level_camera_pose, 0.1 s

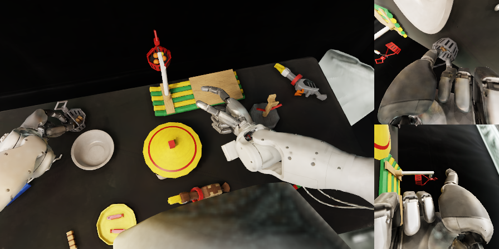R 37 644 367, -97 -8 25, -14 -64 -76, 95, tips -69 -36 200, -71 -150 200, -28 -75 100, -8 -78 94, 10 -86 82. L -374 740 346, 40 84 36, -84 17 52, 22, tips -45 80 194, -44 110 194, -26 77 97, -6 80 93, 13 86 84. Camera 788, 0 91 42, 100 0 0
R509661342403492525486436424095t500500500i500500500m500500500r500500500l500500500 L406685337540584536416517552022t500500500i500500500m500500500r500500500l500500500

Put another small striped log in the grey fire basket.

L406685336540584537416517552024t500501500
